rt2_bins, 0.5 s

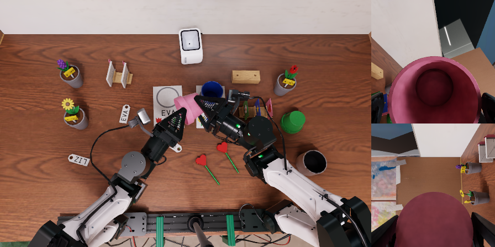R 315 -6 274, 59 80 -1, -1 0 -100, 65. L 287 44 272, 79 -59 14, -29 -17 94, 91. Camera 32 51 926, 33 -3 -94, -2 -100 3

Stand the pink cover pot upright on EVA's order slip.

0 128 128 128 128 128 128 187 128 128 128 128 128 128 0
